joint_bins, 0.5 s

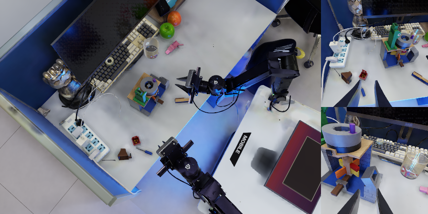R joints 33 102 39 52 18 -3, 427 -96 129, 95 24 -22, 26 -96 10, 22. L joints -17 58 57 -24 0 0, 336 209 291, 85 -26 -45, -28 -96 1, 19. Camera 269 337 1332, 14 -23 -96, -86 -50 0

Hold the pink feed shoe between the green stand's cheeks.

80 101 121 77 76 105 69 128 128 128 128 128 128 54
